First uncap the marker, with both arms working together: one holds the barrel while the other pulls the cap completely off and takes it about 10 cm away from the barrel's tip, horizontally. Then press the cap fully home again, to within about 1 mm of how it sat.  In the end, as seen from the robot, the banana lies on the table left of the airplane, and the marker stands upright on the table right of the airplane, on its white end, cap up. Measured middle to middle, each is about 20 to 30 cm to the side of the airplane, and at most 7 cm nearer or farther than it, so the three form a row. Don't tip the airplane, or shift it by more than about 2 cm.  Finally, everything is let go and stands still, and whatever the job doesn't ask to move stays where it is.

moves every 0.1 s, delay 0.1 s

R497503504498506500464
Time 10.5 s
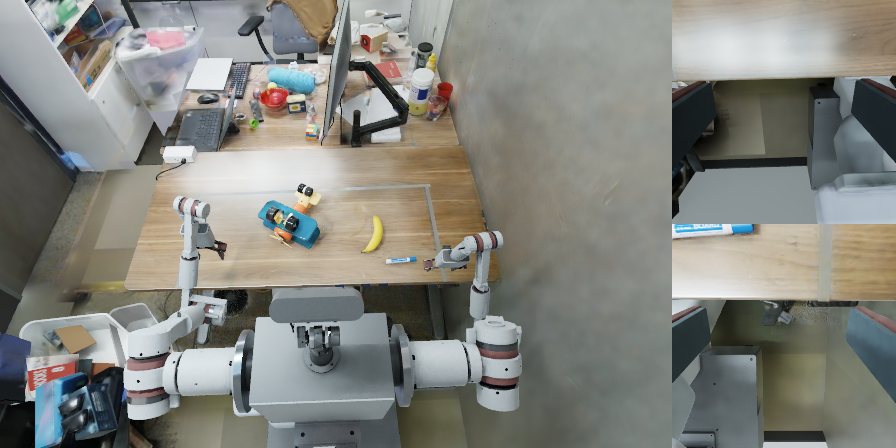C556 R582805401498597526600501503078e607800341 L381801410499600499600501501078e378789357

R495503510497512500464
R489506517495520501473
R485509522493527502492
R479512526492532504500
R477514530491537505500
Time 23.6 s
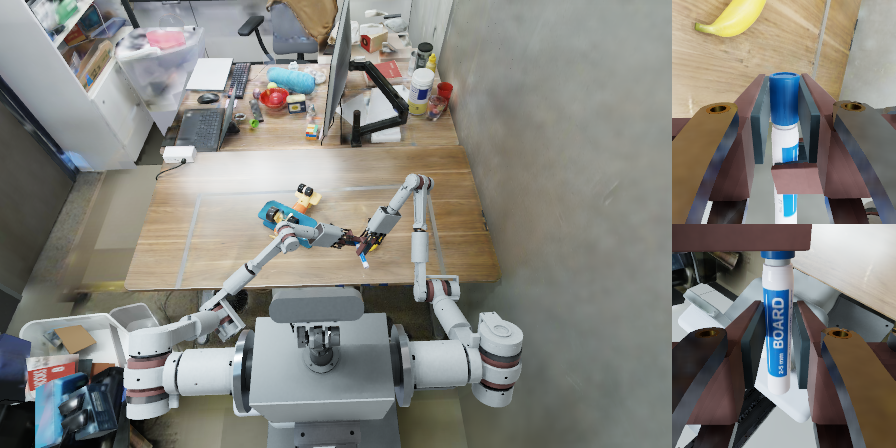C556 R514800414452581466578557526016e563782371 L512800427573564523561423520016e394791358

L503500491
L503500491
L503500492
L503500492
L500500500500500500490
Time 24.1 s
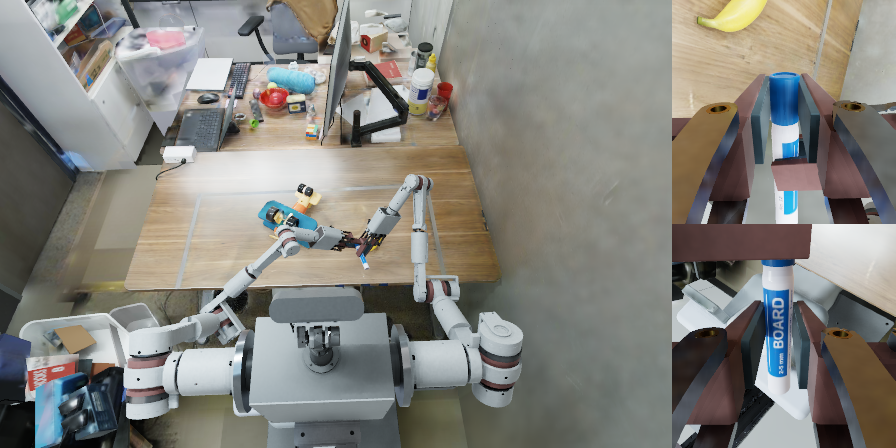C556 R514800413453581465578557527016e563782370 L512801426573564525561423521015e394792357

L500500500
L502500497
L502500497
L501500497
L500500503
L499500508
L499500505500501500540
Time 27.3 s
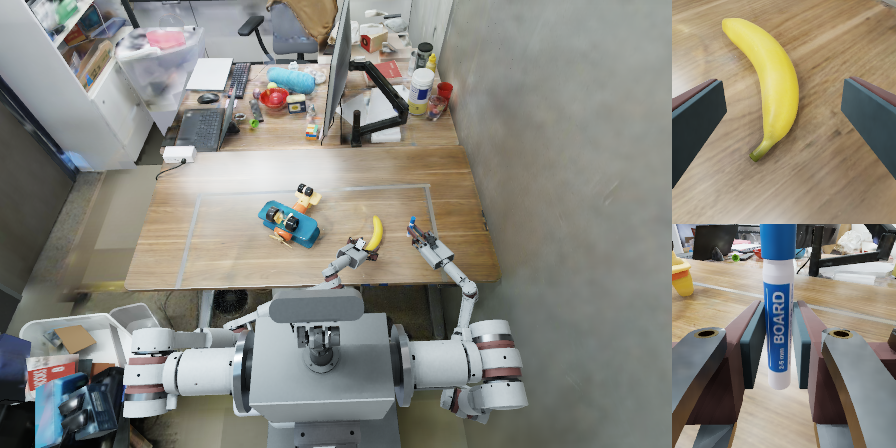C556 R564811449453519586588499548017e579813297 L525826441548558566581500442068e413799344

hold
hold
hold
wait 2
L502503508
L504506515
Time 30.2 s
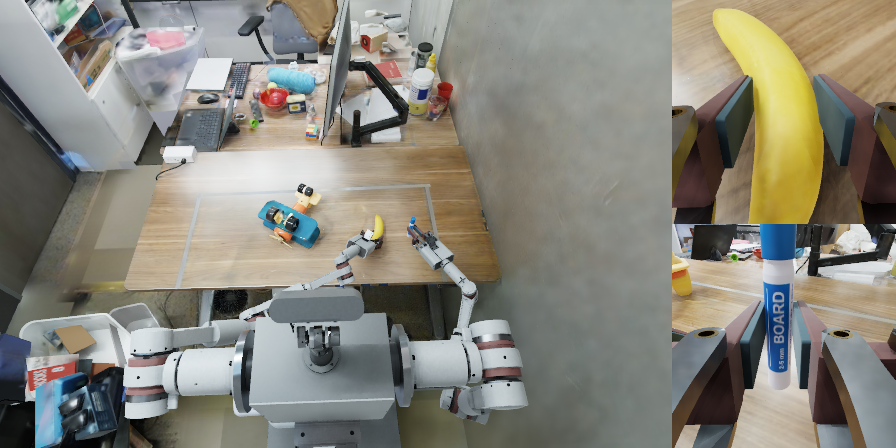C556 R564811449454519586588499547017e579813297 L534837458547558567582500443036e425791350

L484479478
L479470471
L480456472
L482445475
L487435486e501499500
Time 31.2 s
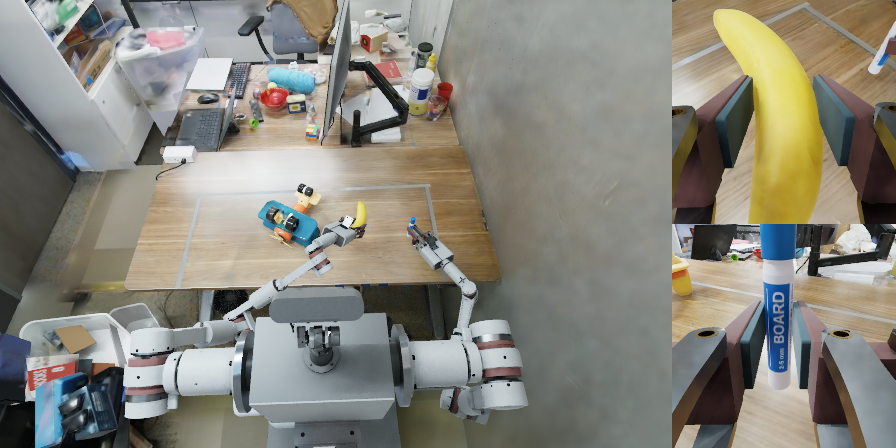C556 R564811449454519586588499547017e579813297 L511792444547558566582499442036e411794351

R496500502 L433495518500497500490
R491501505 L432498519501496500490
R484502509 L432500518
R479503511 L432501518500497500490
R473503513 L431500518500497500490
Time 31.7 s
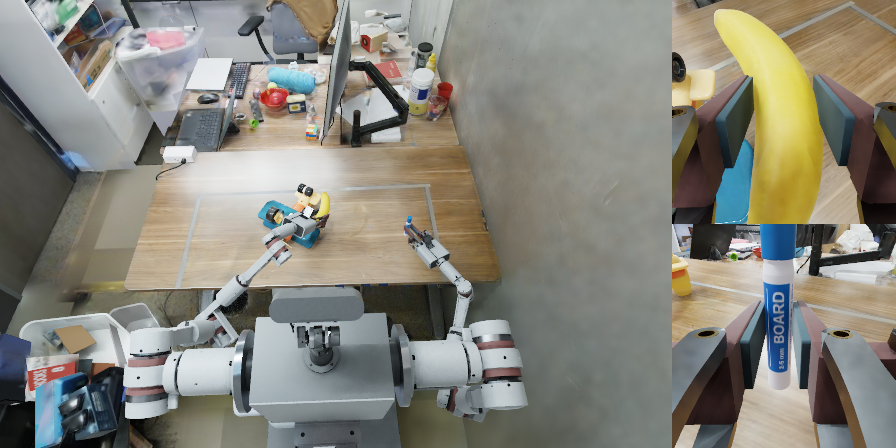C556 R560812452454519587588499547017e576813298 L476789452544558568584499446036e387796351

R470503515 L432500517500497500490
R468503516500499501500 L431500519500497501490
R469503516 L432501518500497501490
R469503516 L431500518500497500490
R469503516 L431499518501497500490
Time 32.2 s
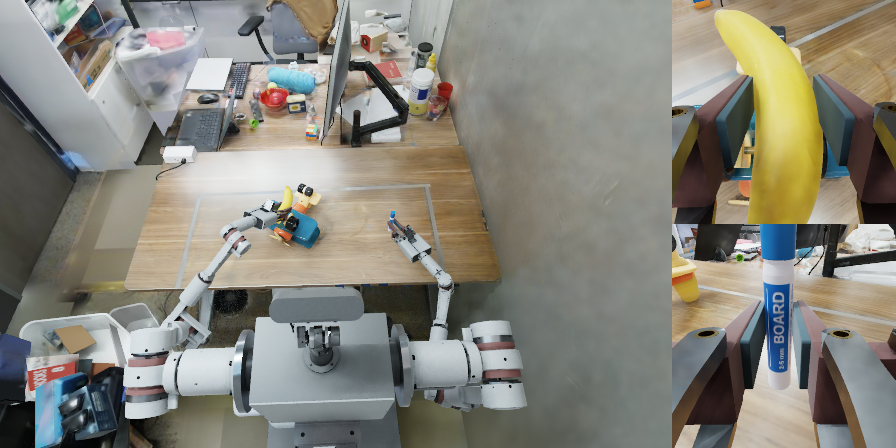C556 R546814458454519586588500547017e568812303 L444789459542558570586499449036e365793347

R469503516501499500500 L431500518501496501490e462490487
R469503516 L432502517500497501490e465488488
R468503516 L433508517500497500490
R468503516e495498513 L432513518500497500490
R469504516e499499514 L444532514499497500490
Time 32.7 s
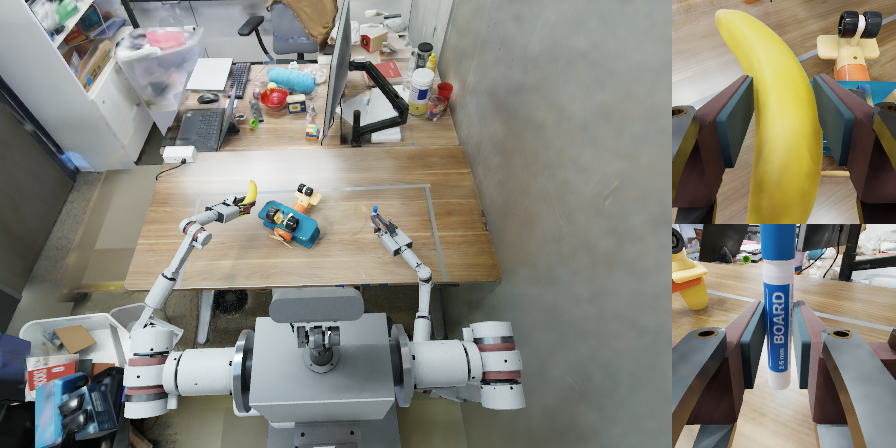C556 R527816467453518586588500548017e559810310 L406791468538557572589499454036e344788339

R468506515 L454546511500496501490
R471510515 L476562504
R471513514 L493569500
R479517510e505500511 L499562498e517519484
R486519507e511501509 L500553498e516516488
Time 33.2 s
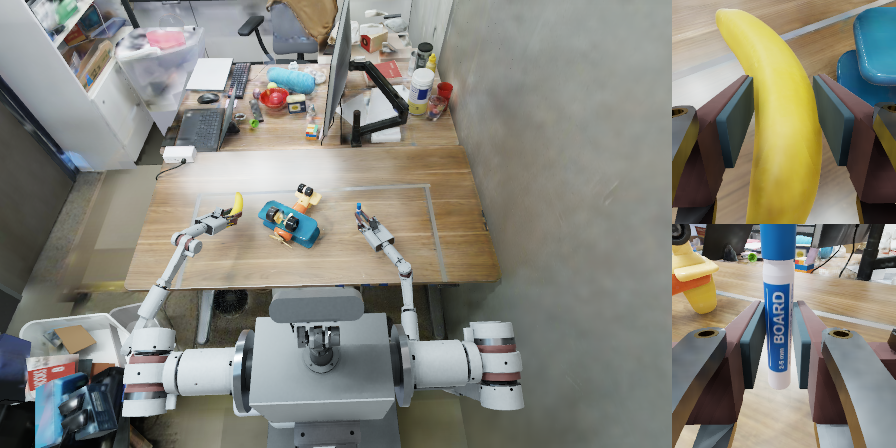C556 R512821474453518586588500548017e556809316 L390818471535557574590500457036e341791329

R492519503 L501540499
R498515501 L500533499
R499512500 L500524499
R500509500 L500517499
R500505500e509502502 L501510500
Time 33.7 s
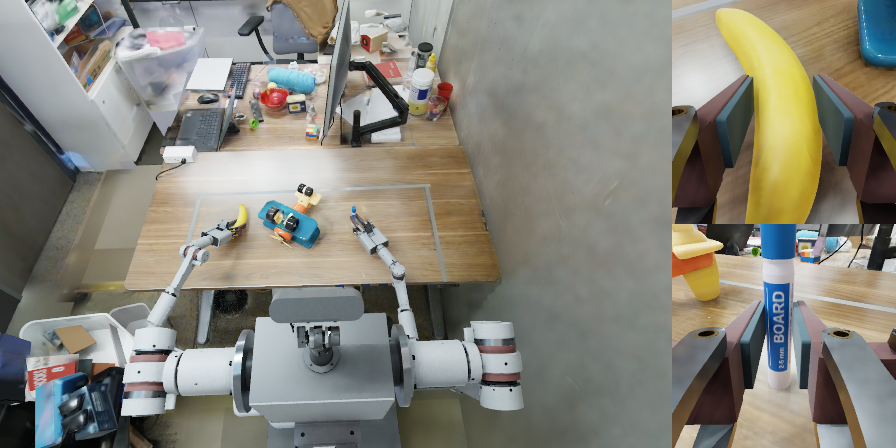C556 R509829475452518586588500548017e558809318 L390836471535558574590500457036e346795325

R500504500e511502502 L501506500
R500503500 L500503500
hold
hold
hold
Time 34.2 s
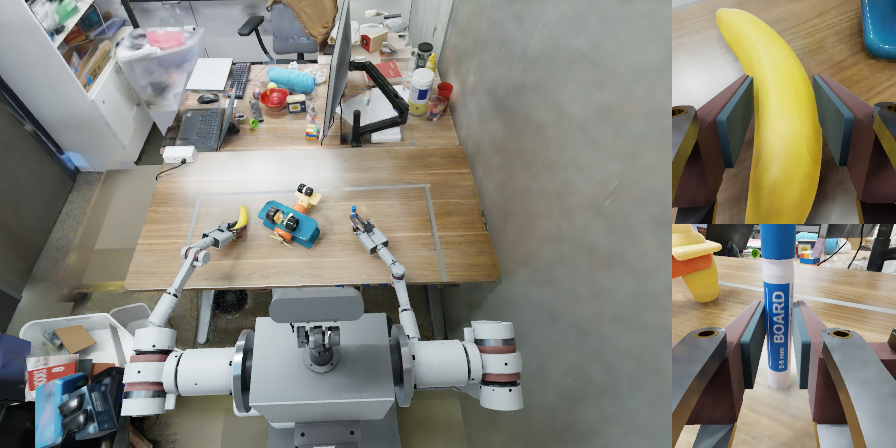C556 R509829475452517586588500548017e561810319 L390838472535558574590500457036e346796325

R500501499500499500539 L501500499500500500535
R501501499500499500539 L500500499500500500535
R501501500500500499528 L500500500500500500528
R500500500500500500509 L500499500500500500510
R503498493 L499493497
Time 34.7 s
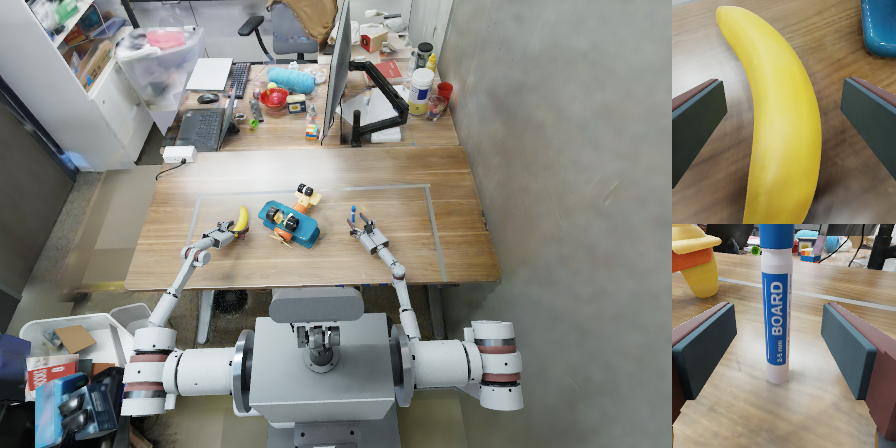C556 R509830475452518586587499549053e562810318 L390838471535558574590500457068e346796324

R507497487 L497488495
R512493475e514506475 L495477489
R517489466e517507466 L492468485
R516488468 L491469486
R514486474 L492473488
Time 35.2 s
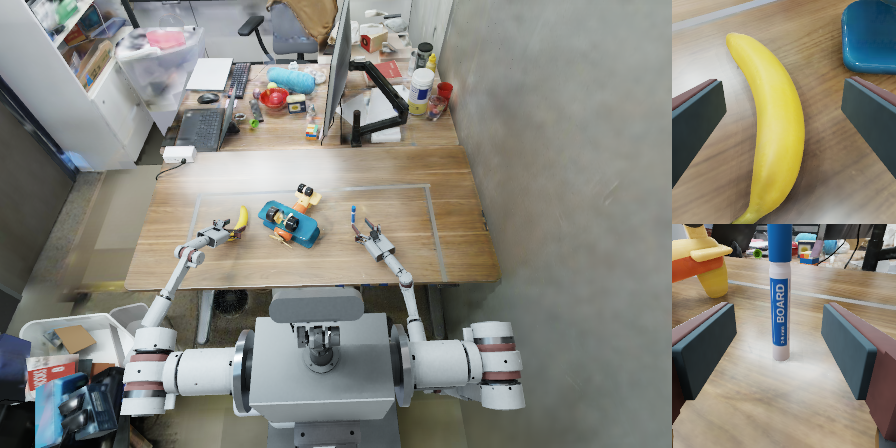C556 R515826464452518586587500549054e566812309 L389827466535558574590500457069e342795322

R510488483 L495482492
R506493490 L497488495
R502497496 L499495497
R501499499
hold
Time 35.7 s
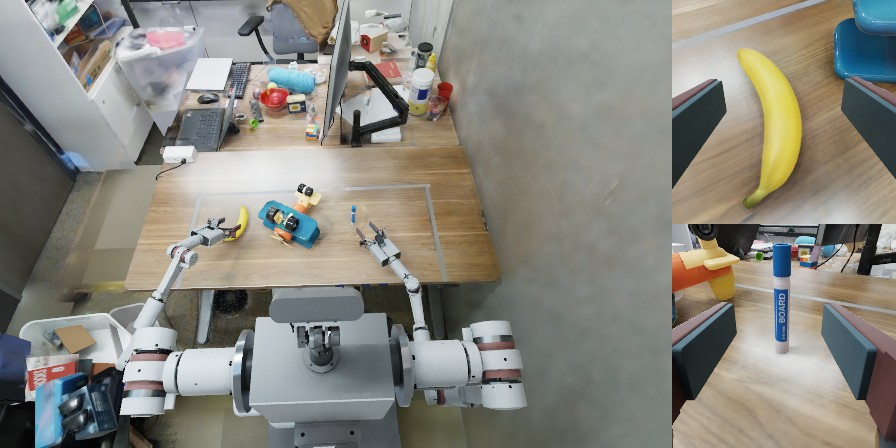C556 R518821458452518586587500549054e568813302 L387820463535557574590500457069e339793319

hold
hold
hold
hold
hold
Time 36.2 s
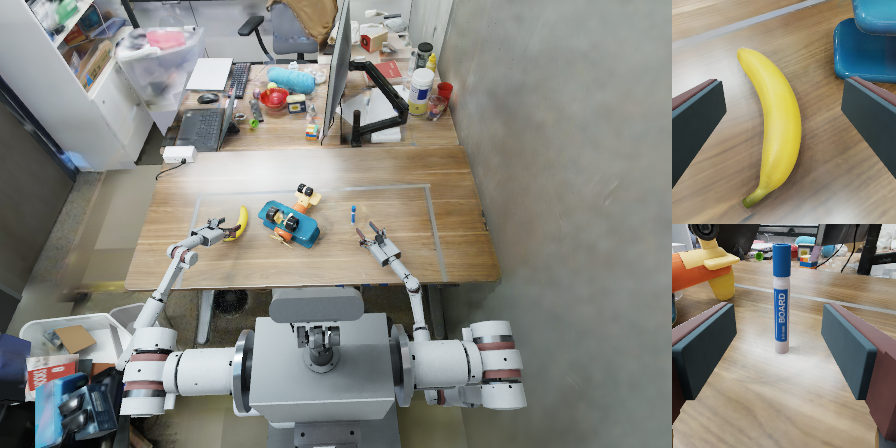C556 R518821458452518586587500549054e568813302 L387820463535557574590500457069e339793319

hold
hold
hold
hold
hold
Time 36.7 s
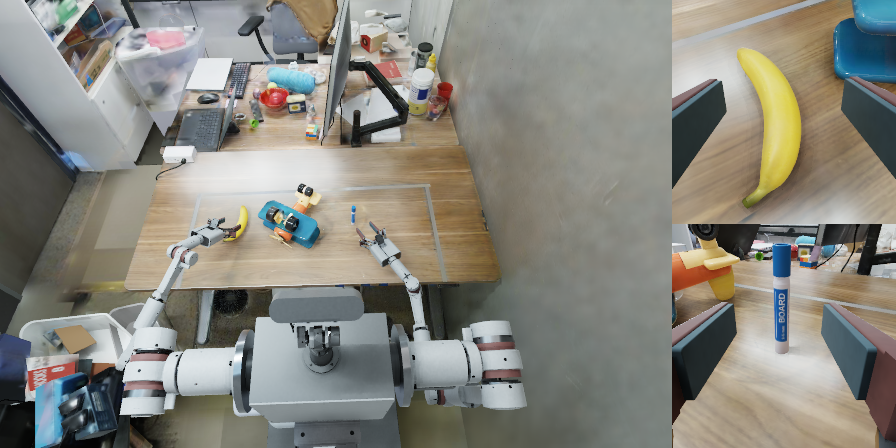C556 R518821458452518586587500549054e568813302 L387820463535557574590500457069e339793319

hold
hold
hold
hold
hold
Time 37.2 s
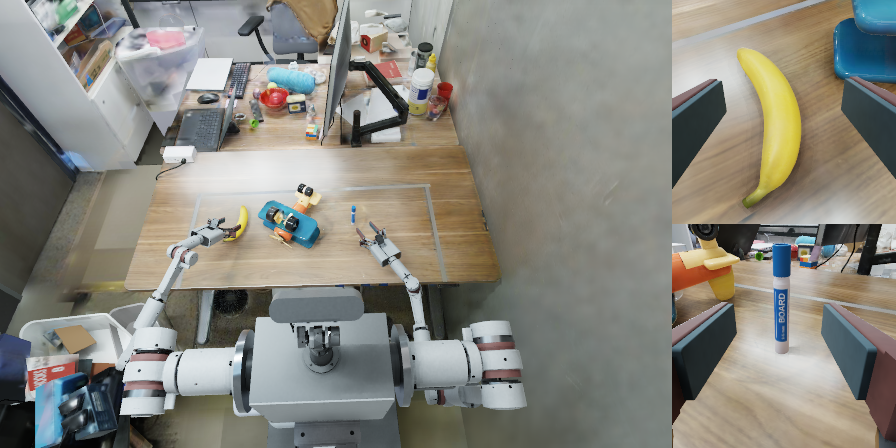C556 R518821458452518586587500549054e568813302 L387820463535557574590500457069e339793319

done
